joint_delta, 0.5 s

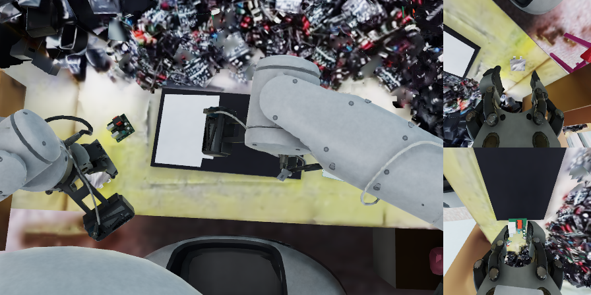R joints -42 -43 20 -113 -42 -22 87, 294 -167 60, 1 0 -100, 100 -8 1, 37. L joints 7 -46 28 -120 68 -48 -46, 236 160 58, 0 -1 -100, -60 80 -1, 57. Camera 157 -201 942, 13 16 -98, 3 -99 -16

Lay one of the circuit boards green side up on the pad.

R531493420550475511426490 L501452564561544555555497
